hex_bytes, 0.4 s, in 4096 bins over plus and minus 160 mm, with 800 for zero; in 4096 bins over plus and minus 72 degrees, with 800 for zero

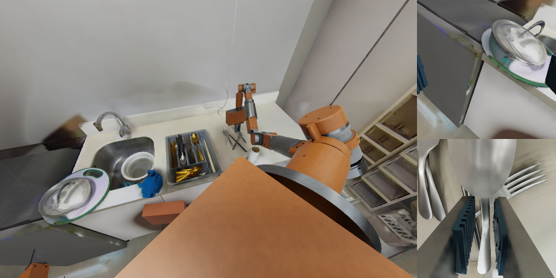R 192 684 705, 6 99 -16, 92 1 39, 13. L -601 610 1, -65 36 67, 61 -27 74, 88. Base. Head -45 48. Camera 755, -1 74 67, 100 1 0

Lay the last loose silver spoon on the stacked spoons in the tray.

7F28067067FF80D800FFF800800800800800800000800800800800800
